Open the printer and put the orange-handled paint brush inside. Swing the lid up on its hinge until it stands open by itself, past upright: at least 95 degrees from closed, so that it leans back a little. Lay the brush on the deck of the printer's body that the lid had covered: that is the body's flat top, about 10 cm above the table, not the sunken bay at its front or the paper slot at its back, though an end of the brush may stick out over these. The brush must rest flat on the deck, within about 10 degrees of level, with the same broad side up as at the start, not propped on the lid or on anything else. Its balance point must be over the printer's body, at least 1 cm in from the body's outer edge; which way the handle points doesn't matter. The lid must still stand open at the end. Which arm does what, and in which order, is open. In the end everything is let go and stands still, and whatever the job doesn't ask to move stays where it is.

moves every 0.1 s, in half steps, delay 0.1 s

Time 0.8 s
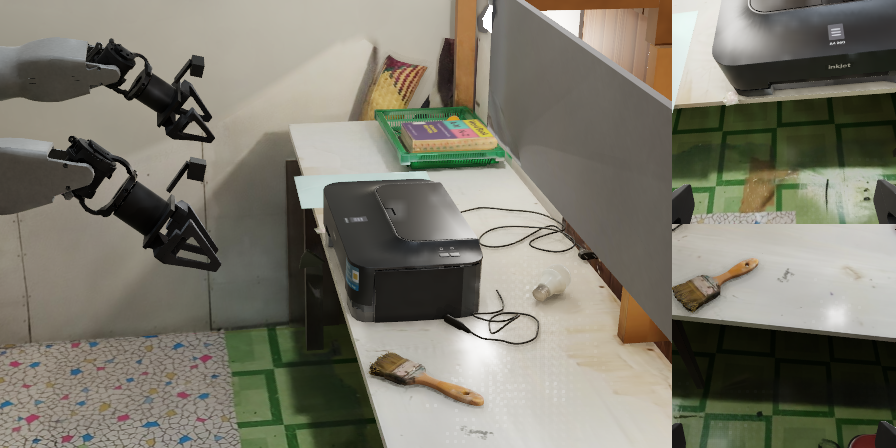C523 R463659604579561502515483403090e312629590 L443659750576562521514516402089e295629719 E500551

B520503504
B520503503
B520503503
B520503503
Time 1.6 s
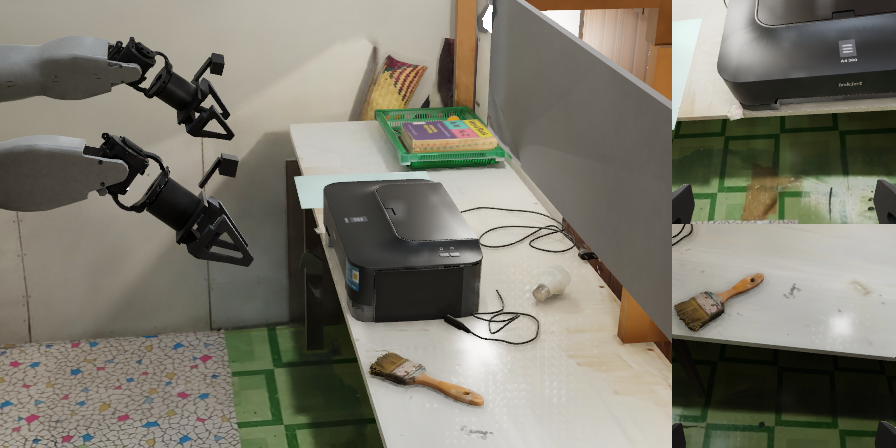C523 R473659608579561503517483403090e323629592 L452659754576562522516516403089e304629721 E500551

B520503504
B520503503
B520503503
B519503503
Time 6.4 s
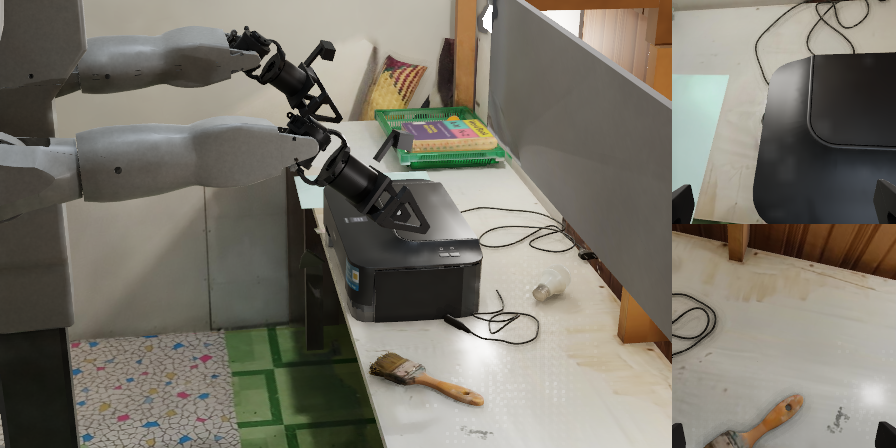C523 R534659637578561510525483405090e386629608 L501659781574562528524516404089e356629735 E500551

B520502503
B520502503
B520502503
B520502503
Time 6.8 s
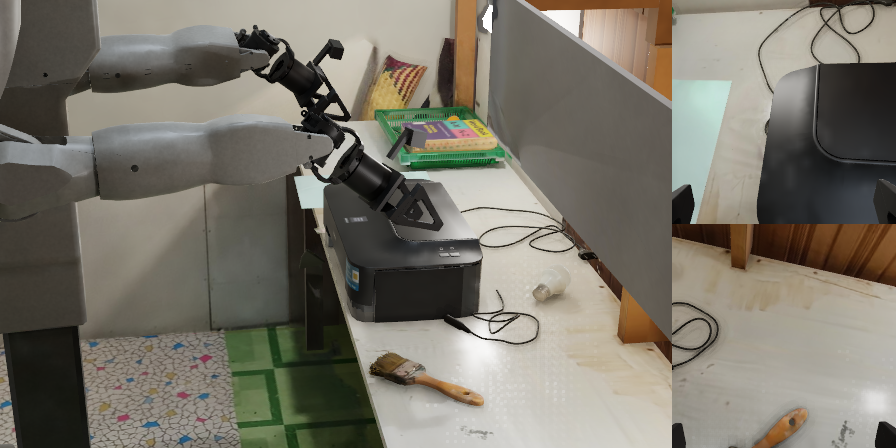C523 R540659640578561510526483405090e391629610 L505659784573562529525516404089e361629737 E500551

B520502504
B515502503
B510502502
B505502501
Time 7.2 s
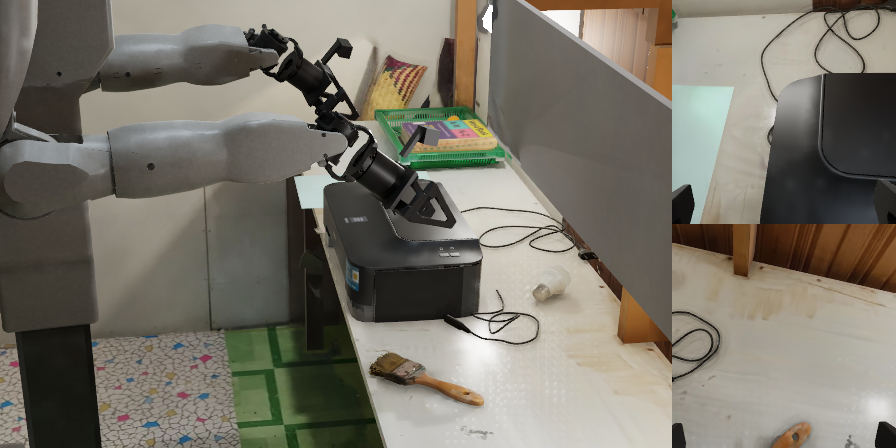C523 R544659642578561511526483405090e395629611 L508659786573562529525516404089e364629738 E500551

hold
hold
hold
R498508501496492501500 L486518484500502494460
R496516501491482504500 L471536468499504487460
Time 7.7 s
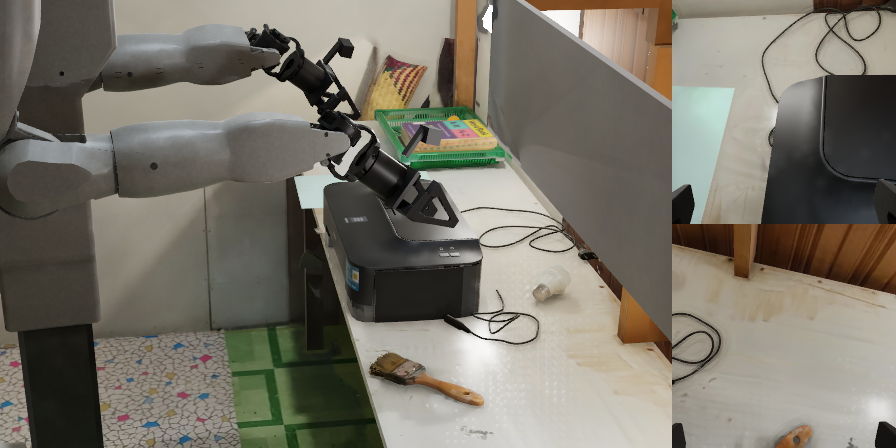C523 R544660643578562511527484405090e396629611 L509658786574560529525516405082e364629737 E500551

R494524500488478505500 L456554455498504485460
R499524487484480504500 L447570451497504489460
R499524487484480504500 L453566449497504487461
R501514496491484502500 L470542465498502491477
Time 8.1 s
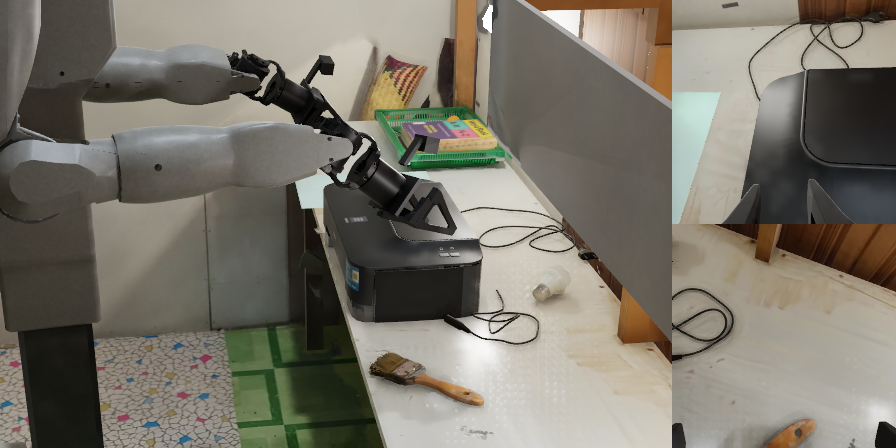C523 R542665644573566518542478412090e399628601 L501668778582551526523513404003e354629732 E500551

R501512496491484502500 L471542468498502491500
R499516498489480501500 L472546464498504485500
R498520499487478503500 L468552457498506483500
R503512490489486501500 L472544466498504491500
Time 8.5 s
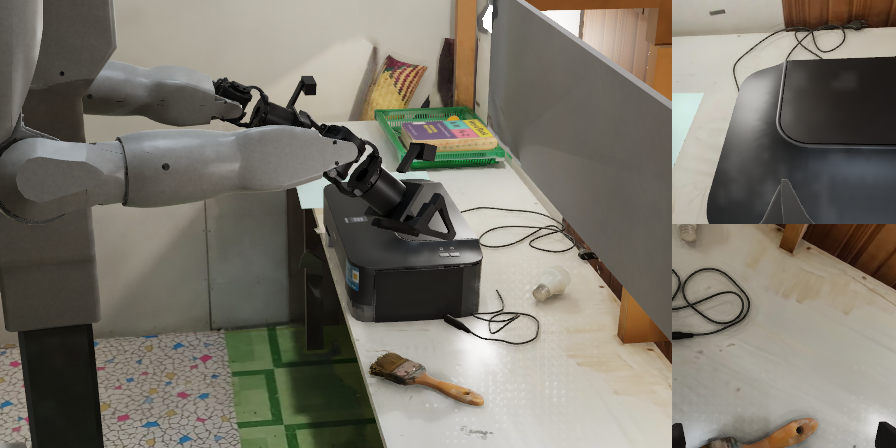C523 R541668646569568523552475419090e402626594 L498673773587543525522511403000e348628729 E500551

R504512491489486501500 L466554464498502493500
R501516496489480501500 L472552464497502487500
R498522499487476503500 L470560455498504485500
R503514490489486501500 L478546465498504491500
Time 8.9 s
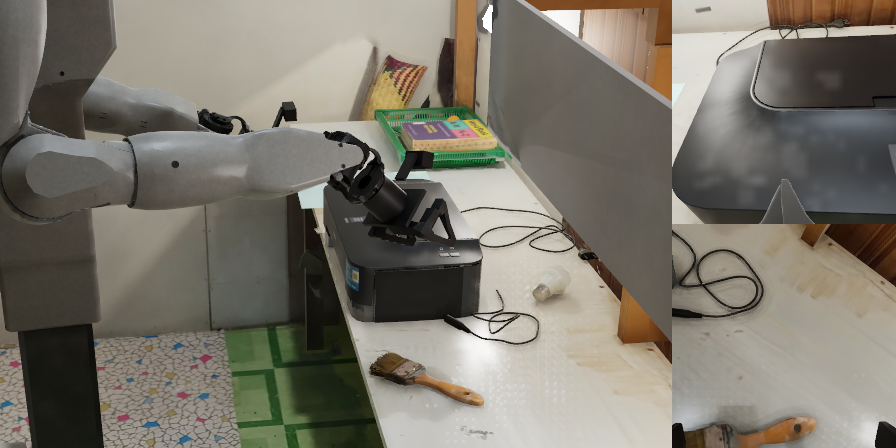C523 R540673646564572528564471429090e407623587 L491685765591535522520507402000e344627725 E500551

R504510491489486501500 L479544470499504489500
R501514498489482503500 L478548467500504485500
R499520502488478505500 L471564459498504485500
R504512493491486502500 L478550465498502493500
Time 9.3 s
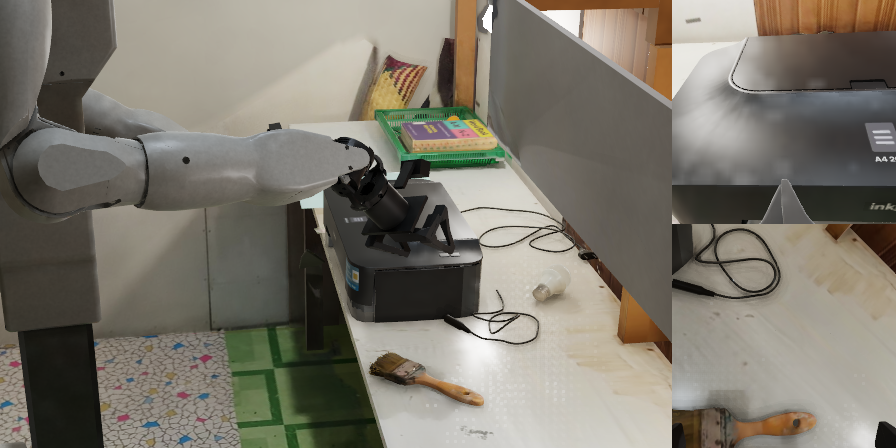C523 R539676646559575530572468438090e411620582 L488692760594527520519506402000e344627724 E500551

R507510489492486500500 L486548467498502491500
R502514494489480501500 L488548466500504485500
R499522498486476505500 L485566461498504485500e533506507
R504512493489486501500 L491544471499504489500e526506511
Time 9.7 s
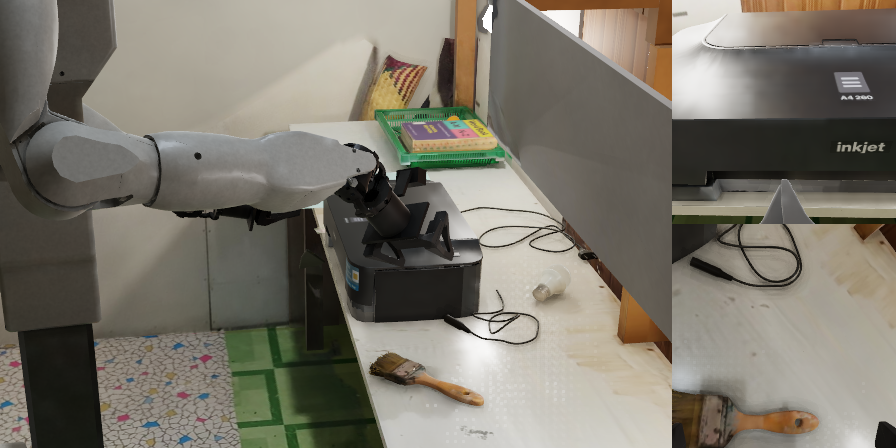C523 R538679646553579532580467450090e415618578 L483703753597519517517503402000e346628722 E500551

R508508492492486500500 L498546475498504491500
R501514498491482502500 L503550482499502487500
R499520498486478505500 L505566472500502485500
R504512493489486501500 L507544475498502491500
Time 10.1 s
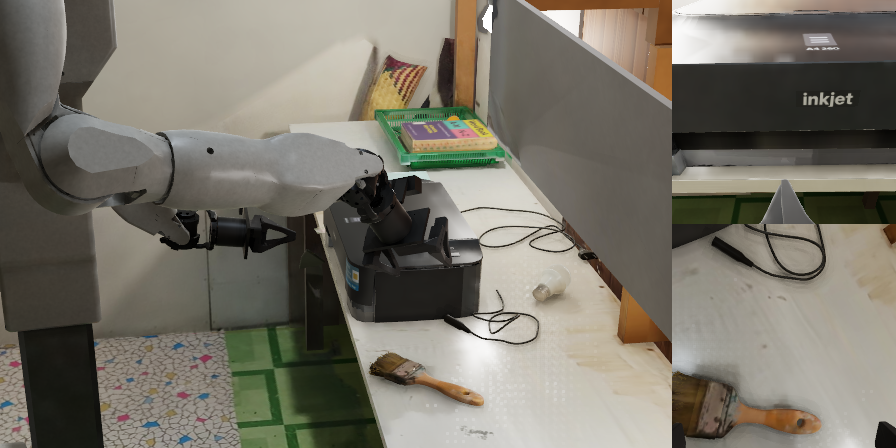C523 R537683647547582533586466462090e420615575 L481714748598511515515502401000e354629723 E500551

R508510494492484500500 L529538475
R503516497489480501500 L552536484
R500522494486476505500 L557548486
R501522496484472504500 L549518488
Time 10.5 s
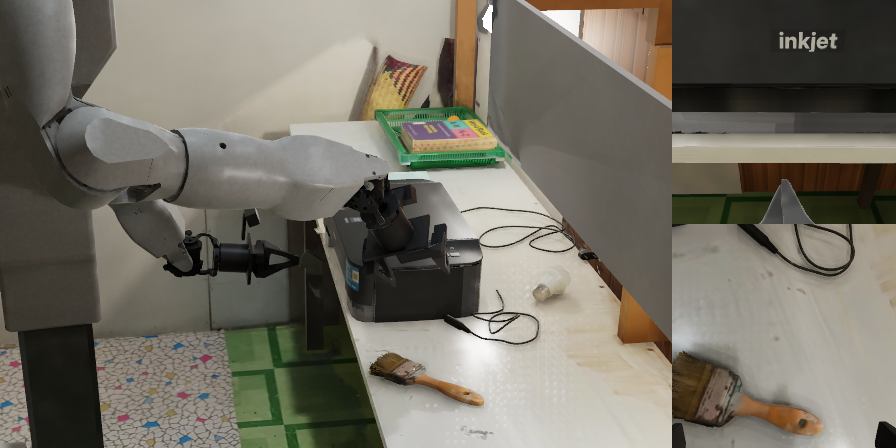C523 R536687647541585533591466476090e425612573 L484725744598511514514500401000e368630723 E500551

R503526497483468504500 L531498492e541498511
R505528495482466506500 L513492497
R505528495482466506500 L493506502
R507526496480466505500 L487510509
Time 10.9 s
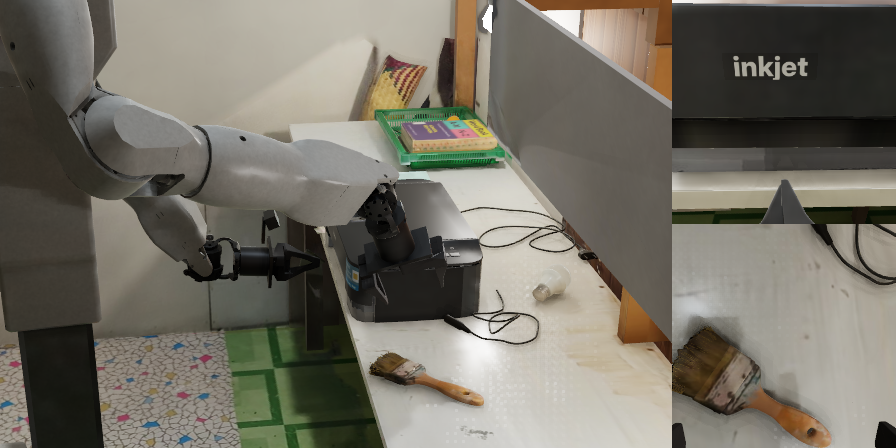C523 R534694647529591531595469502090e433609573 L493723740599508512512500401000e378629723 E500551

R505526497481466503500 L492504506
R504526499483466504500
R502528499482466506500
R502530499482466506500
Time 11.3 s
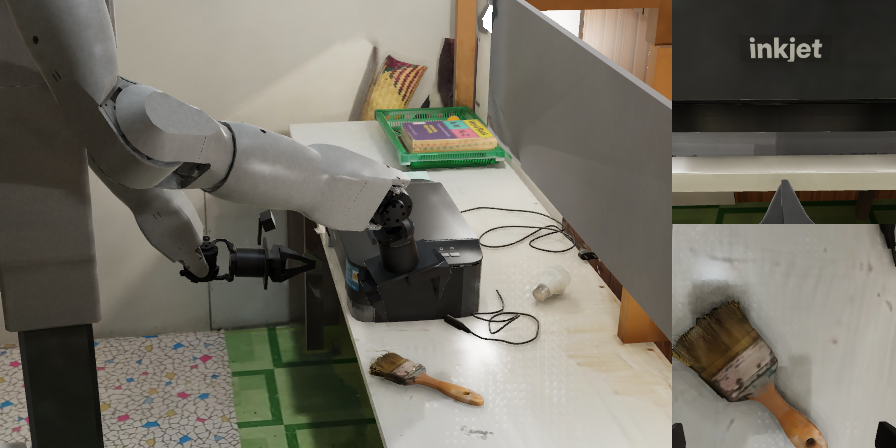C523 R532701646518595524592475529090e440607575 L491724742599508513513500401000e378629724 E500551

R503528505482466506500
R502528509484466506500
R500530508484466506500 Le499500512
R505516505489480503500 Le499500512
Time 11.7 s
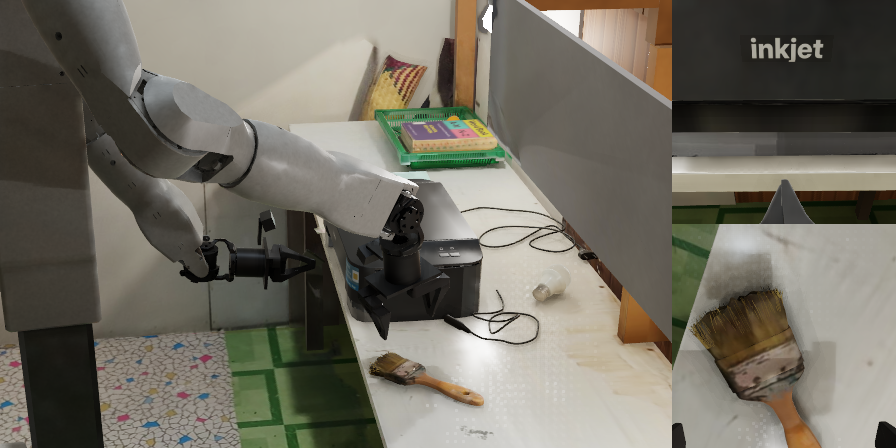C523 R531709645508599514582486556090e447606581 L491725742599508514514499401000e378629724 E500551

R503514505491482504500
R499516502489480503500 L500500506
R502518499487478503500
R503510505493488502500 L501500496
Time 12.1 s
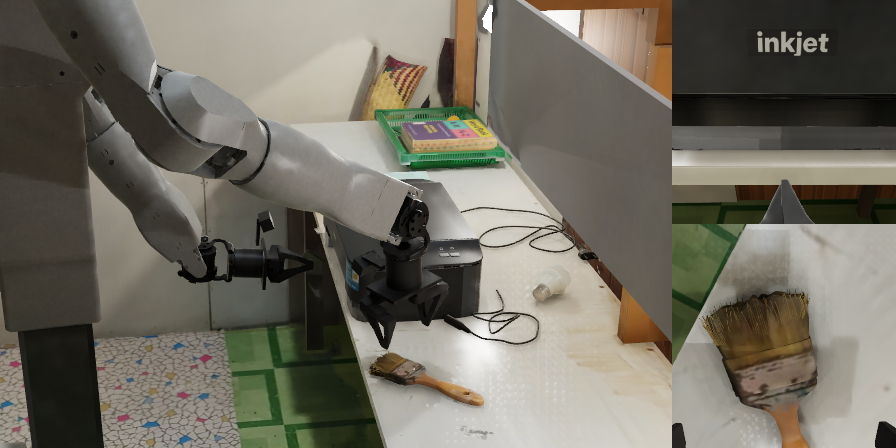C523 R530713645504600507574493567090e450606586 L490725742599509514514500401000e377629725 E500551

R502508507496490501500
R499510502495488503500
R498512499493484502500
R500514500491484502500
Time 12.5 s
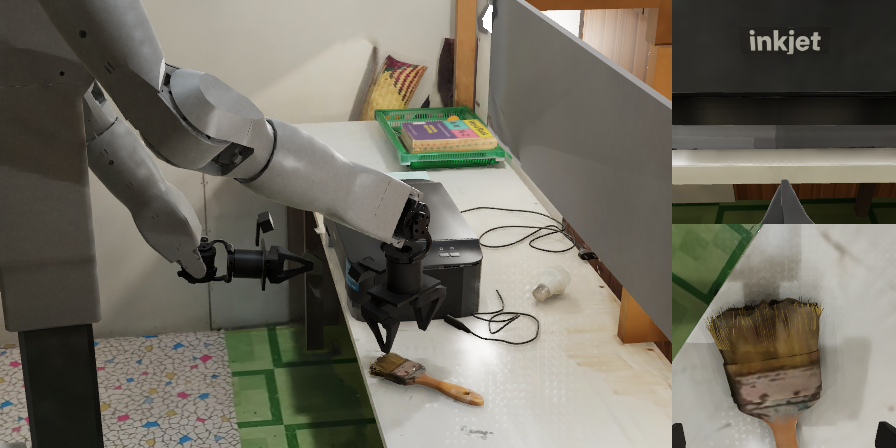C523 R530715646502600504569496572090e452606589 L490725741599509513513500401000e377629725 E500551

R499512504491486502500
R503504505495492503500
R505498505
R504498501
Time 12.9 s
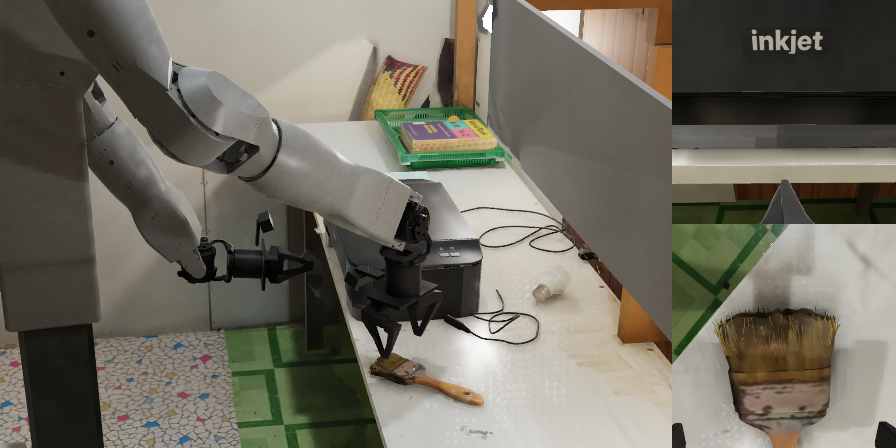C523 R529717647500600501564500577090e454606592 L490725742599509513513500401000e377629725 E500551

hold
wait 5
R501524496500494500500 L520498503
R503542495500490500500 L534498505
R502544494500492500500 L540494506
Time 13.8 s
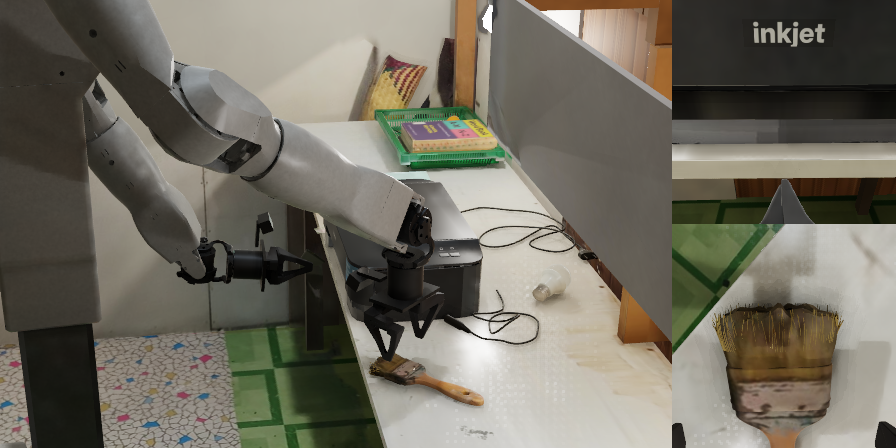C523 R530719645500600500562500579090e454606593 L490727742599510513513500401000e378629725 E500551

R497530505 L545488503
R502520509 L540490498
R504516507 L532498498
R503512503 L525496498
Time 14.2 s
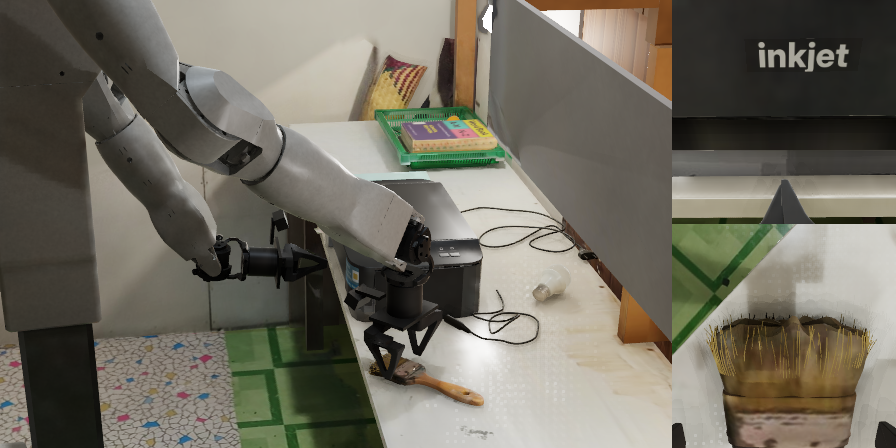C523 R530725644500600500560501580090e454608598 L497725744599509514514501401000e386628726 E500551

R501510504 L519498497
R501512504 L517498496
R501514504 L516498496
R500510506 L516498496
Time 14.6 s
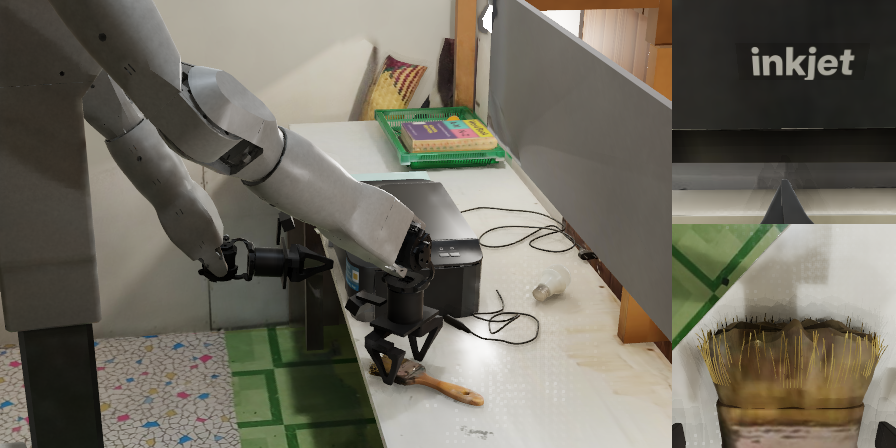C523 R530728644500600499560501580090e455608601 L500726744599510514514501401000e392627726 E500551

R500508506 L515496498
R501508504 L515496498
R501506502 L509496496
R501502504 L509496496
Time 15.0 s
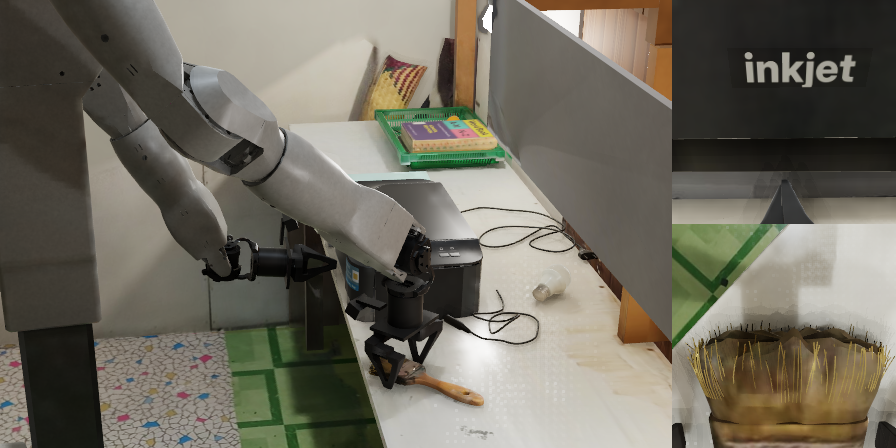C523 R530730644500600499560501580090e455609603 L501726744599509514514500401000e394627726 E500551

R501500504 L509496498
R501500504 L509496498
R501500504 L509496498
L509496498
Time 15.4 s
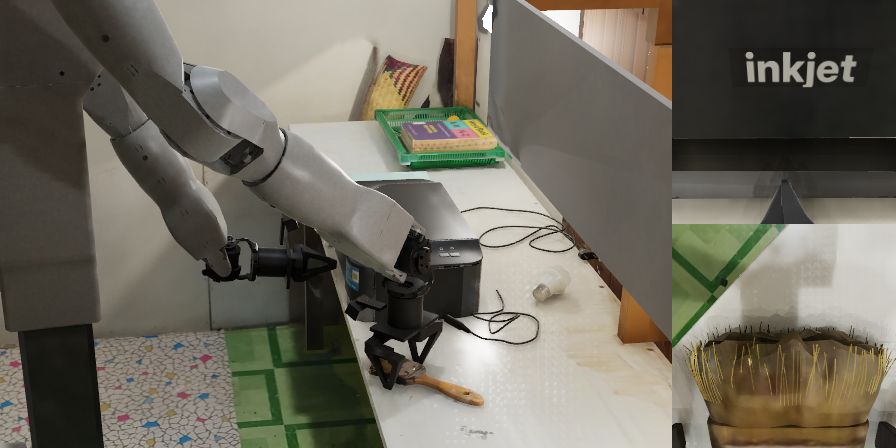C523 R530730644500600500560500580090e455609603 L501726744599509514514500401000e394626726 E500551

L507498498
L504498499
L504498499
L504500499
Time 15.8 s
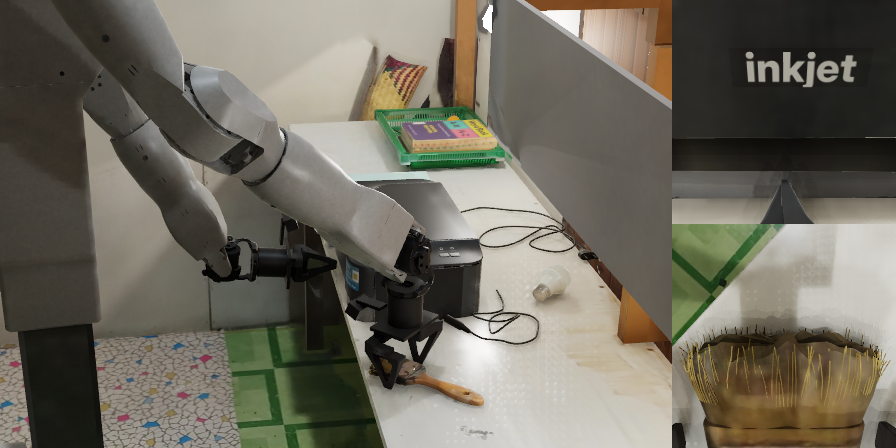C523 R530730645500600500560500580090e455609603 L501726744599509514514500401000e394626726 E500551

L504498499
L504498499
L504500499
hold
L504500499
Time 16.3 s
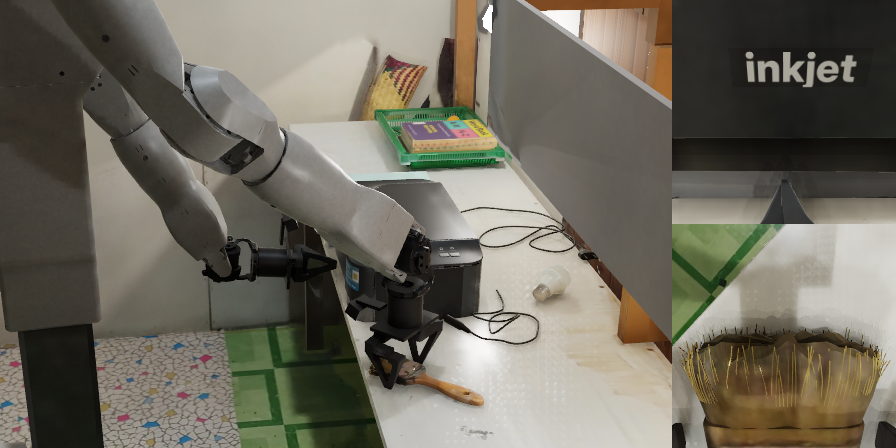C523 R530730645500600500560500580090e455609603 L501726744599509514514500401000e394626726 E500551

L504498499
L504498499
R500500500500500500460 L506490502
R500500500500500500460 L510482503
R500500500500500500470 L508474502502500494500
